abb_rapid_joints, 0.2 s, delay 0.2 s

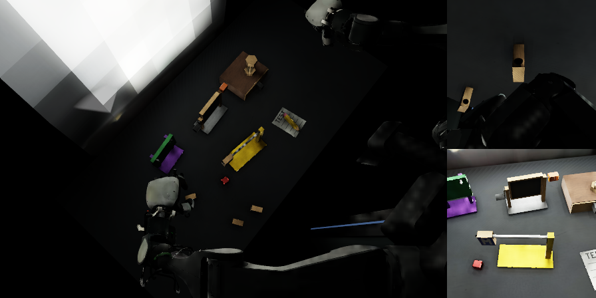R joints 2 -39 45 -61 -65 -13, 410 -369 191, 9 18 -98, 89 -46 0, 29, tips -48 -99 66, -48 -44 71, -30 -74 2, -42 -74 -12, -52 -71 -29. L joints 92 -50 89 16 -67 6, 410 294 92, -30 -49 -82, 85 -52 0, 27, tips 11 -96 78, 11 -43 78, 18 -73 14, 36 -72 6, 55 -70 -2. Camera 239 317 1011, 19 -21 -96, -76 -65 0
T_ROB_R: MoveAbsJ [2.2,-39.1,45.0,-61.0,-65.5,-13.1], vmax, fine, tool0;
T_ROB_R: g_MoveTo 29.2;
T_ROB_R: Set_thumb [-48.0,-99.4,65.9];
T_ROB_R: Set_index [-48.1,-44.4,70.5];
T_ROB_R: Set_middle [-29.9,-74.4,2.2];
T_ROB_R: Set_ring [-41.6,-73.6,-11.5];
T_ROB_R: Set_little [-52.2,-71.3,-29.4];
T_ROB_L: MoveAbsJ [91.6,-50.4,89.0,15.9,-67.5,6.0], vmax, fine, tool0;
T_ROB_L: g_MoveTo 26.9;
T_ROB_L: Set_thumb [10.8,-95.7,77.5];
T_ROB_L: Set_index [11.3,-42.6,78.5];
T_ROB_L: Set_middle [18.4,-73.0,14.5];
T_ROB_L: Set_ring [36.4,-72.3,5.6];
T_ROB_L: Set_little [55.3,-70.4,-1.8];

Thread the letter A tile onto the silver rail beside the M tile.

T_ROB_R: g_MoveTo 35.3;
T_ROB_R: Set_thumb [-48.0,-99.3,65.9];
T_ROB_L: MoveAbsJ [93.6,-52.8,93.7,16.5,-70.5,4.4], vmax, fine, tool0;
T_ROB_L: g_MoveTo 33.9;
T_ROB_L: Set_thumb [10.9,-95.1,77.4];
T_ROB_L: Set_index [11.4,-43.1,78.3];
